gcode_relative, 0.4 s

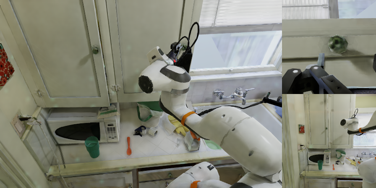R 383 -279 708, 38 -92 -5, -1 5 -100, 68. Camera -132 365 1077, 62 -49 -61, -62 -78 0

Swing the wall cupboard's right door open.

G91 G1 X-0.2 Y-0.6 Z1.1 A0.1 B-0.2 C-0.2 S67.7
